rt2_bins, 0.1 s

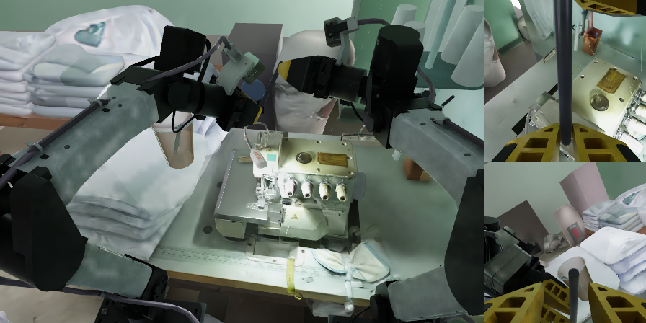R 322 -23 393, 40 92 2, 81 -34 -47, 33. L 303 39 317, 51 -70 -50, -81 -59 0, 8. Camera -252 -19 699, 72 12 -68, 11 -99 -5

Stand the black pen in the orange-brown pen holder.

0 129 130 128 128 128 128 164 128 128 128 128 128 128 253
